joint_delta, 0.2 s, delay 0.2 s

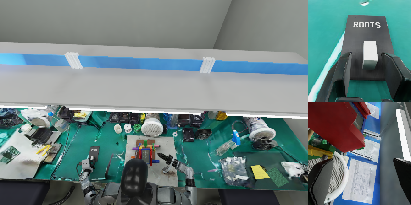R joints -10 -47 -14 -9 -65 -63 -17, 240 -102 188, 42 91 -1, -27 13 95, 71. L joints 7 39 34 25 -34 3 -32, 213 433 17, 89 19 -41, 21 -98 0, 37. Camera -48 -66 1090, 64 3 -76, 7 -100 2

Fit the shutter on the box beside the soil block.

R500500500500500500500501 L495502499506499495492501
